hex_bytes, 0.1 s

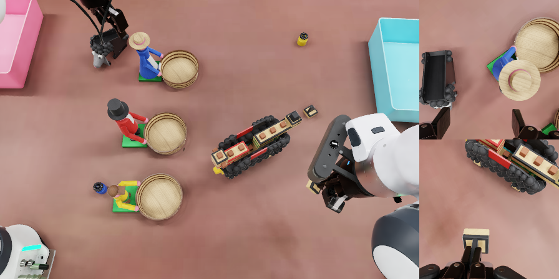R 231 661 152, -16 98 10, 48 -1 88, 6. L -279 689 597, 6 100 3, 77 -3 -64, 70. Camera 896, -2 93 36, 100 2 0

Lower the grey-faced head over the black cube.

800800800800800800FF581F7578248037F47DA34E
